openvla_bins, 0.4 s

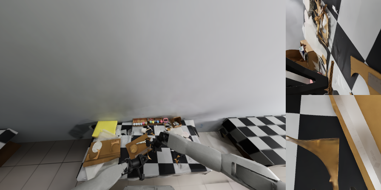R 88 496 728, -39 79 47, -8 -54 84, 26. L 36 529 665, 84 11 53, -40 79 47, 3. Base. Camera 973, 0 -77 -64

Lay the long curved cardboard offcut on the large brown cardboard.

139 109 110 126 126 127 78 128 128 128 128 128 128 0 128 128 128
